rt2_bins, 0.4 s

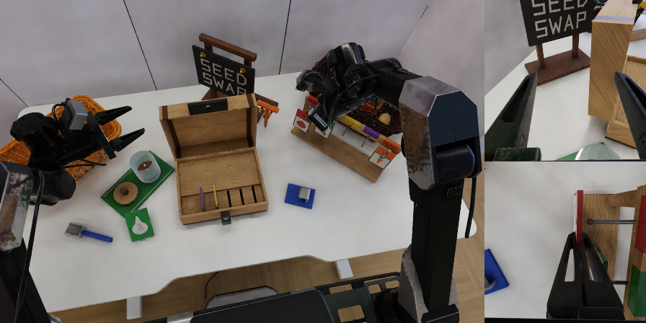R 465 -252 115, 32 29 -90, 67 -74 0, 4. L 483 180 190, 39 -92 -6, -92 -39 0, 70. Camera 45 7 757, 46 -9 -89, -18 -98 0

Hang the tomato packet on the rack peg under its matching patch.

0 131 125 129 128 128 128 255 128 128 128 128 128 128 71
